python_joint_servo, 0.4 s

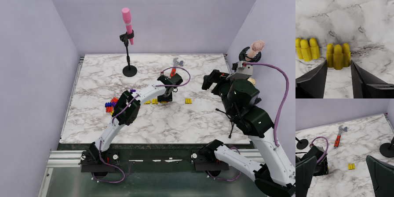R joints 33 45 73 -38 35 17, 242 -251 403, 99 -4 -15, -7 -98 -18, 87. L joints -50 138 121 -58 -15 -47, 343 -68 40, 38 -1 -93, -1 -100 1, 38. Camera -174 46 947, 51 -1 -86, -1 -100 0
right.servo_j([0.583, 0.792, 1.267, -0.669, 0.612, 0.303])
right.gripper.move(0.087)
left.servo_j([-0.875, 2.404, 2.111, -1.014, -0.270, -0.829])
left.gripper.move(0.038)

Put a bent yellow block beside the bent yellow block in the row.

left.servo_j([-0.889, 2.412, 2.055, -0.936, -0.321, -0.848])
left.gripper.move(0.021)
